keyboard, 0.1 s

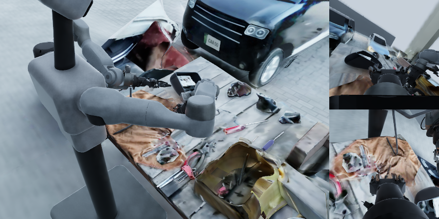R 38 963 986, -45 87 21, -23 -34 91, 58. L 18 832 1137, 97 21 11, 20 -46 -87, 89. Camera 1029, 0 66 75, 100 0 0

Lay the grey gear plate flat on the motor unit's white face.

R> a11 f5 s43 k6 q3
